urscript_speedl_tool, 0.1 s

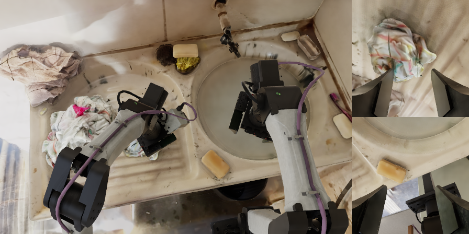R 202 778 287, 8 97 23, 94 0 -33, 73. L -84 920 305, 19 98 8, 47 -2 -88, 57. Camera 946, 0 92 40, 100 0 0

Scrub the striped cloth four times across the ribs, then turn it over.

speedl(in_tool([0.000, 0.000, 0.000, 0.00, 0.00, 0.00]), a=5) # right
rq_move(38) # right
speedl(in_tool([0.009, 0.001, -0.048, 0.00, 0.00, 0.00]), a=5) # left
rq_move(86) # left
